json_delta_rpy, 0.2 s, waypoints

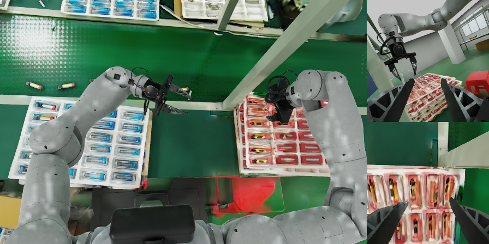R 390 -424 232, 10 3 -99, 99 -4 10, 70. L 389 -128 253, -42 -90 12, -84 34 -42, 46. Camera 132 2 971, 26 -14 -95, -4 -99 14

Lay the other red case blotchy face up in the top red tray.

{"done": true}
